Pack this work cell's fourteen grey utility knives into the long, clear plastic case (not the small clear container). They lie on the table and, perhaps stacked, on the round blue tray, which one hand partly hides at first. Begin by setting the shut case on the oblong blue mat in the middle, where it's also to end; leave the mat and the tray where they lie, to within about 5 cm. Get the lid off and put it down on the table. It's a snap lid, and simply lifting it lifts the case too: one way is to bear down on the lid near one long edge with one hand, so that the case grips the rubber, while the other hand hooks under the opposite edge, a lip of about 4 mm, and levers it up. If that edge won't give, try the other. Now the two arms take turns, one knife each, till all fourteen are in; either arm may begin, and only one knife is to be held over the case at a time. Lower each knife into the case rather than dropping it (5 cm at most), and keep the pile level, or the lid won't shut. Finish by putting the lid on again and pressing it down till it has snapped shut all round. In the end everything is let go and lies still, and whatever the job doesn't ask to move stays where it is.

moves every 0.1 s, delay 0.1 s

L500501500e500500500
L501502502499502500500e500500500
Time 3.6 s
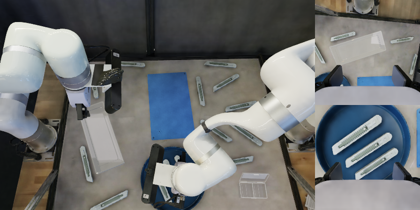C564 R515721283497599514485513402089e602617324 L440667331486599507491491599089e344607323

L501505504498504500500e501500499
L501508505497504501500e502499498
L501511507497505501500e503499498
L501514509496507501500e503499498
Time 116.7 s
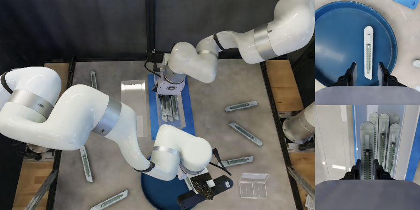C564 R503721363479598497403479490022e608612347 L523726288500600500591500542043e427622313

L500501488
L500501488
L500501488
L500501488
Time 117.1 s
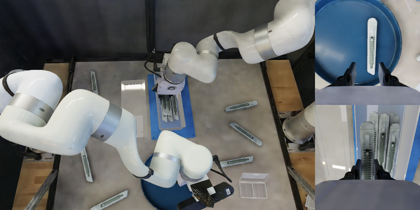C564 R503721363479598497403479490022e608612347 L523726284500600500591500542043e428623312

L500507493
L500512497
L499516500
L499516501
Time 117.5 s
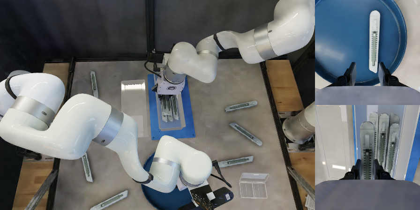C564 R503721364479598497403479490022e608612347 L523730281501600500591499542043e429625310

L499515501
L499515501
L500515501
L499515501
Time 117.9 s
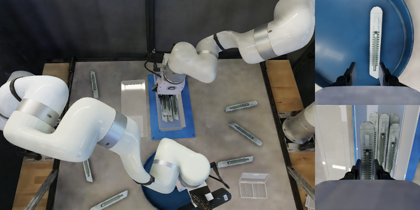C564 R503721364479598497403479490022e608612347 L523735281501600500591499542043e430626310

R500506500 L499515501
R500511500 L499515501
R501515500 L500510501500500501460
R501515500 L499504501500500501460
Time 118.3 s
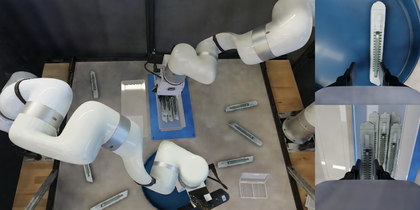C564 R503724364478598497403478490022e607613348 L524740281501600500591499542039e432628310

R501515500 L497504500500500501467
R501515499 L496505500500500501486
R501515499 L497505501
R500515500 L497504501
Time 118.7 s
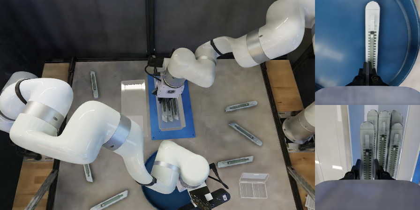C564 R503729364478598497403478490022e605615348 L524740281501600500591499542000e432628310

R501515500 L497499501
R501515499 L497493501
R501509499500500499514 L498489500
R502504500500500499505 L501485499
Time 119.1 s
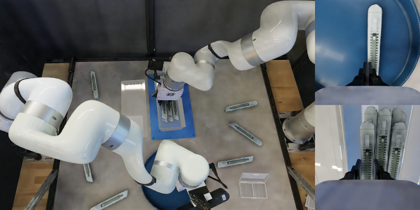C564 R503735364479598497403479490022e602616349 L523739281500600500591500542000e432628310

L501485499
L501486500
L501491500
R500494500 L501490499
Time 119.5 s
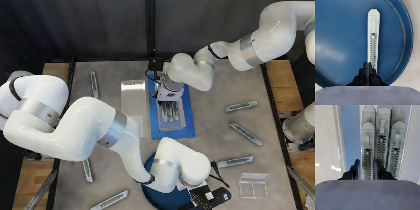C564 R503735364479598497403479490027e602616349 L523733281500600500591500542000e430626310

R501488500 L500488499
R500485500 L501485500
R500486500 L501485500
R500486499 L501485499
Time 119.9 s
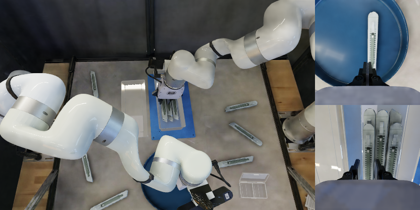C564 R504730364479598498403479490027e605615348 L523728282500600500591500542000e428624311

R500485499 L501485499
R500485499 L501485499
R500485500 L501485499
R499491500 L501491499
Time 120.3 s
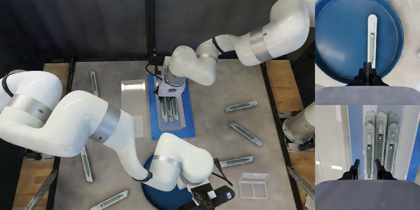C564 R504725364480598497403479490027e607613348 L523722282500600500591500542000e427622311

R499496500 L501496500
hold
hold
L500505502500500500540
L499510505500500500540
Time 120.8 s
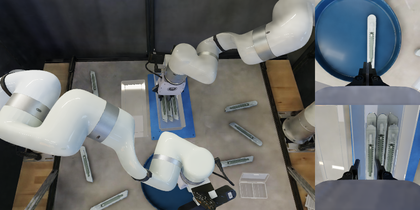C564 R504723364479598498403479490027e608612348 L523722281501600500591499542007e427622311

L498513508501500501537
L498513509501499501518
L499512508500500500506
L499513508
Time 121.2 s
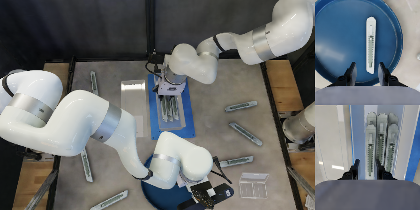C564 R504724364479598498403479490027e608612348 L523727284500600500591499542044e428623312

L498513508
L498513508
L499512508
L499513509
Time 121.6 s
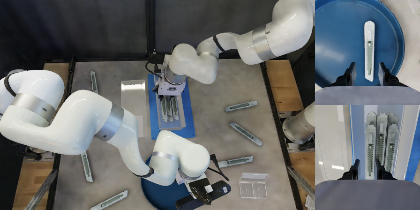C564 R504724364479598498403479490027e608612348 L522731287500600500591500542044e428623312

L498513508
L498513508
L499513505
L499513503
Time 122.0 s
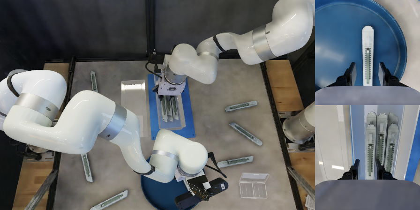C564 R504724364479598498403479490027e608612348 L522736289500600500591500542044e429625313

L499513501
L499513501
L500508501500499500460
L500503501500499500460
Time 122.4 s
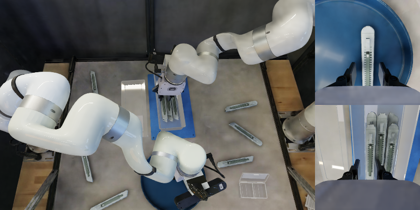C564 R504724364479598498403479490027e608612348 L522741290500600500591500542039e431626313

L500500501500500500467
L500500500500500500479
L500500500500500500479
L500500500500500500479
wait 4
L500494500
L500489500
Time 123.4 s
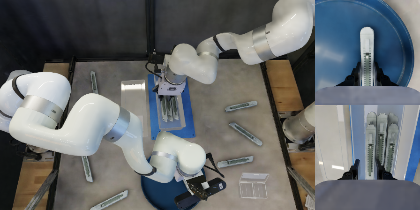C564 R504724364479598498403479490027e608612348 L522741290500600500591500542022e431626313

L501485500
L501485500
L501485500
L501485499
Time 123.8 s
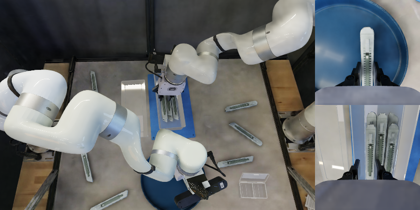C564 R504724364479598498403479490027e608612348 L522736290500600501591500542022e429624313

L502485499
L502485499
L501485499
L501485499
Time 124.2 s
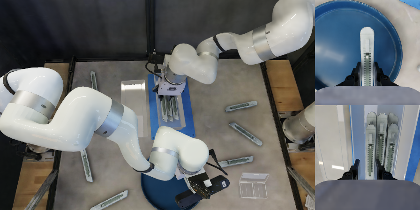C564 R504724364479598498403479490027e608612348 L522730290500600501591500542022e427622314

L501485499
L501485499
L501485499
L501485499
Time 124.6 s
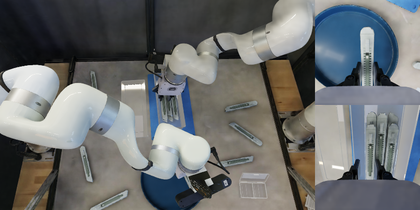C564 R504724364479598498403479490027e608612348 L522725290500600501591500542022e426621314

L501491499
L501496499
hold
hold
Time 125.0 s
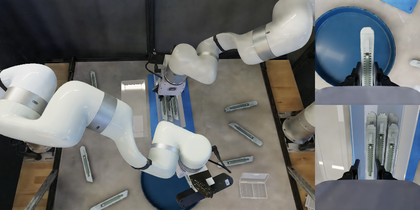C564 R504724364479598498403479490027e608612347 L522722290500600500591500542022e425620314

R503500500500501500500e502499500
R511500502499505499500e507496499
R522500504498511498500e513493498
R533500507497516497500e520489497
R544501509497520497500e527487496
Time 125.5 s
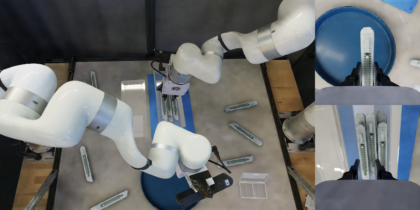C564 R510723365481598498402481502027e612610347 L522722290500600500591500542022e425620314

R553503508497523496500e532486494
R561505506497526495500e536486491
R566507504497528495500e539487488
R570509502497529495500e541489486
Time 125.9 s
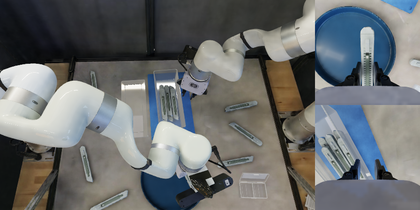C564 R531724368485599499409487539027e625605344 L522721290500600500591500542022e425620314

R573512501497530495500e541492484
R573514499497530495500e540495482
R571516495498529495500e538498481
R566517493498528495500e535500481
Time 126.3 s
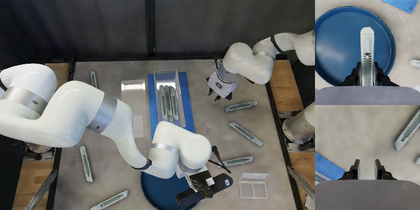C564 R560729368492600500436495576027e642602337 L522721290500600500591500542022e425620314

R561517493498525495500e531502482
R553516493499522496500e527503483
R543514492500518497500e522504485
R532511494500513498500e516503488
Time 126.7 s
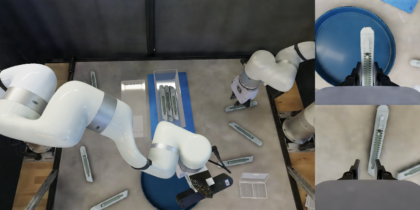C564 R583735366498600500467499594027e654602330 L522721290500600500591500542022e425620314

R519507496500507499500e509502493
R507503499e503501498
hold
hold
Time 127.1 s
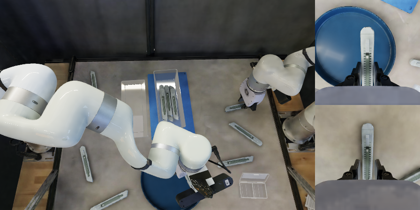C564 R590737364499600500476500597027e658603328 L522721290500600500591500542022e425620314

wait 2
L501500504e501500501
L503501514499502499490e500499505
L506501529499504498490e499497510
L506501544499504498490e498496515
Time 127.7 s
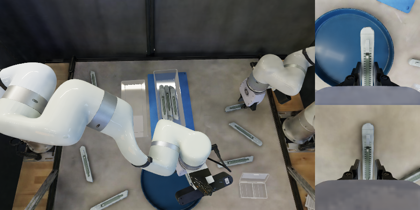C564 R590737364499600500476500597027e658603328 L523721293501600499592499539022e424619316

L506501555499505497490e496494519
L504501565499505496490e494493521
L500502571500506496490e492492523
L496502575501506495490e490492523
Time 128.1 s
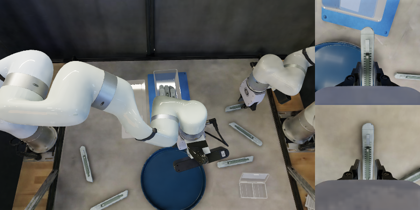C564 R590737364499600500476500597027e658603328 L525722316507600497595494530022e423617323

L492501576501506495490e488492522
L487501575502506495490e487492521
L484501573503505495490e487493519
L481501565503505496490e487493516
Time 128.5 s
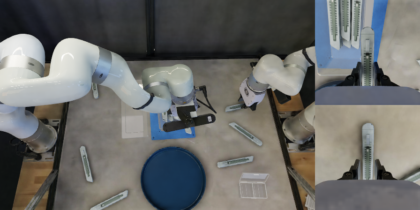C564 R590737364499600500476500597027e658603328 L523722347515599499597485518022e418614332

L481500557503504497490e488494514
L482500548503503497490e490495511
L486501535502502498490e492497507
L490501519e495498504
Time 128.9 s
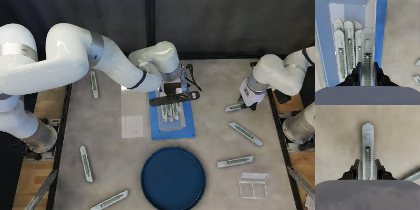C564 R590737364499600500476500597027e658603328 L515722370520598502597480510022e414612337

L496500508e498499502
L499500502
hold
hold
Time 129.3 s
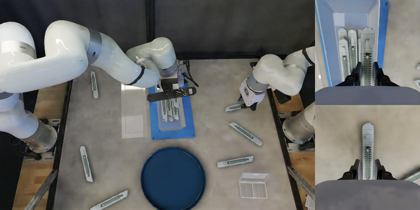C564 R590737364499600500476500597027e658603328 L514722372520598502597480510022e413612338

hold
L500506500
L500512500
L498516500
L498515500
L499515500
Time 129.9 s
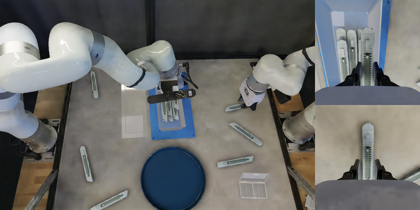C564 R590737364499600500476500597027e658603328 L514726372521598502597479510022e415613339

L499515500
L499515500
L499515500
L499515500
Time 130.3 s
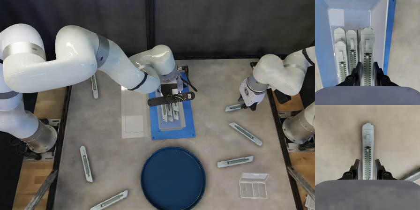C564 R590737364499600500476500597027e657603328 L514732372521598502597479510022e417615340

L499515500
R500506500500500500518 L498509500500501500514
R500511500500500500518 L498504500500501500505
R502515498499500499513 L499500500
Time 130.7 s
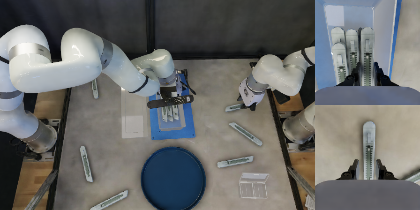C564 R589739365498600501476499597041e655603329 L514736372520598502597479509029e419616340

R502515498
R503509499500500499460 L500494500
R502503499500500499460 L499489500
R501501499500500500468 L500485500
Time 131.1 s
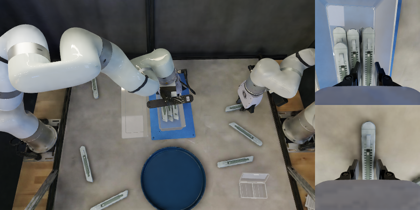C564 R590743365499600500476500597022e650602332 L514734372520598502597479509027e418615340

R500500499500500500479 L500485501
R501500499500500500479 L500491501
R501500500500500500479 L500491501
L499491500
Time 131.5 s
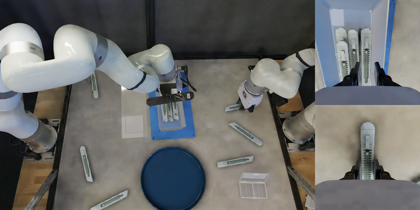C564 R590743364499600500476500597022e650602332 L514730372521598502597479509027e416614339

L500490501
R500495500 L500489500
R500490500 L500486501
R498487501 L501484501
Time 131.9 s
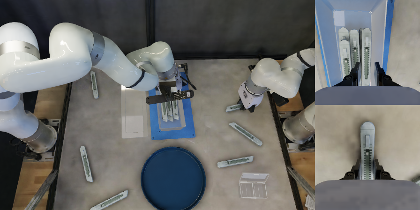C564 R590742364500600500476500597022e652602331 L513726372520598502597480509027e414612339

R498487501 L500484501
R498487501 L500485501
R498487501 L500485501
R498492501 L501491500
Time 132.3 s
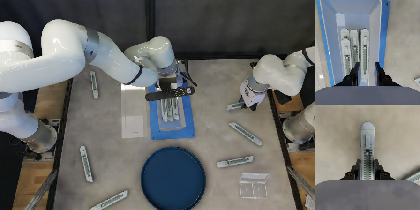C564 R590737364500600500476500597022e658603327 L513719372520598502597480509027e411611338

R498497501 L501496500
hold
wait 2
L500502490500502500500e500499497
L500506462500508502500e499498491
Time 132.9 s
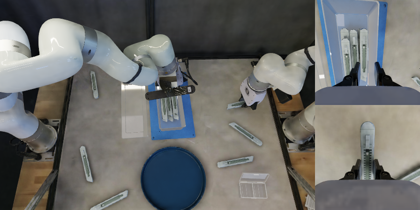C564 R590736364499600500476500597022e660604326 L513718371521598502597479509027e410610337

L496512425500517504500e497496483
L487516392500525504500e494494475
L472520371501531505500e489493471
L453523364502535507500e486492470
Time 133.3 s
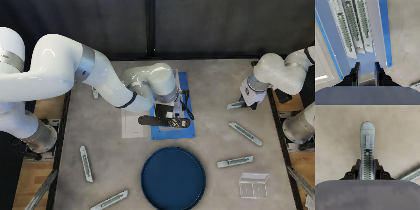C564 R590736364499600500476500597022e660604326 L510723338516599498597484482027e409608330

L434523367502537507500e482492471
L419522380503537506500e478492474
L410521399504536505500e476493479
L410518422504534505500e477494485
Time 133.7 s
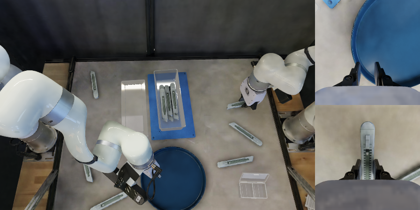C564 R590736364499600500476500597022e660604326 L479733281505600496572494430027e400605318

L419515445504529504500e480495490
L438511464503521502500e484496494
L461507482502513501500e490498497
L485503494501505501500e496499499
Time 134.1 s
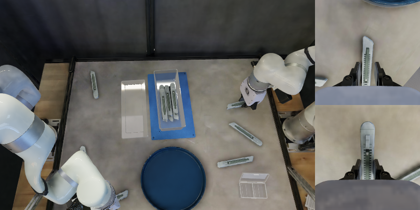C564 R590736364499600500476500597022e660604326 L453738264500600500546500411027e394604314

L497500499
hold
hold
hold
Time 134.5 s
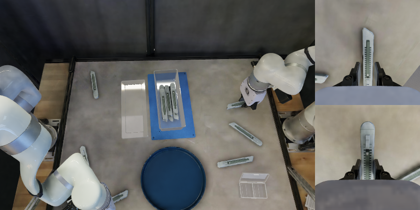C564 R590736364499600500476500597022e660604327 L452738264500600500545500411027e393603314

hold
R497498501500498500490e498499502
R488495502500494500490e493498505
R476490504500489500490e485496510
R465486506500483500490e478495515
R454483507500479500490e472495518
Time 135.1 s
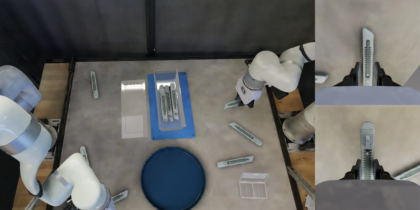C564 R581732366500600500460500592022e654603330 L452738264500600500545500411027e393603314

R445482507499476501490e466496520
R438481506499472501490e461498521
R433482505500471501490e458501521
R430484503500470501490e456504521
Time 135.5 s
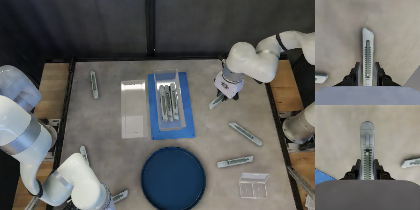C564 R558725368500600499427501568022e639602338 L452738264500600500545500411027e393603314

R430486501500469501490e454508519
R431489500501470501490e455511516
R435492498501471501490e456514514
R440495496500473501490e459516511
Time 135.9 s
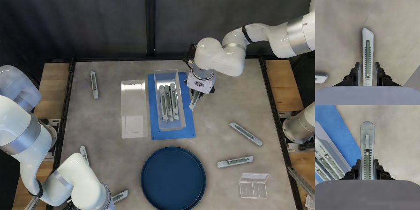C564 R532721367500600499404501528022e622606345 L452738264500600500545500411027e393603314

R446498495500476501490e463517508
R454500494500479501490e468516506
R464501495500483501490e474515504
R473500496501488500490e481511502
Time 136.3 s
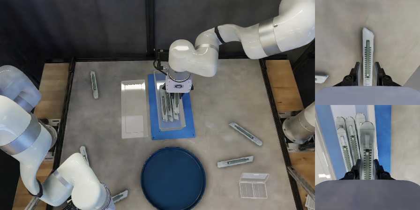C564 R513721365500600499400500496022e609612348 L452738264500600500545500411027e393603314

R484500498501493500490e489507501
R493500499e496503501
hold
hold
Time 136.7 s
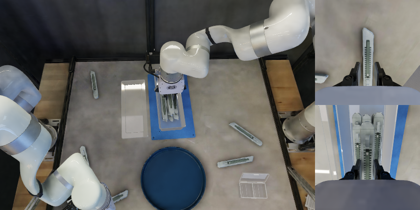C564 R509721364500600500401500490022e605614348 L452738264500600500545500411027e393603314

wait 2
R500506500
R500511500
R502514500
R502514500
